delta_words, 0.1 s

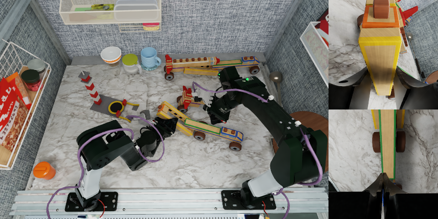R 182 719 396, -45 89 8, 35 10 93, 0. L 20 778 438, 40 5 91, 56 -80 -21, 32. Camera 859, -2 84 54, 100 2 0

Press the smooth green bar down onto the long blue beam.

R right 13 up 1 near 2 tipaway 7 ccw 2 tipleft 11 L tipaway 0 close 32
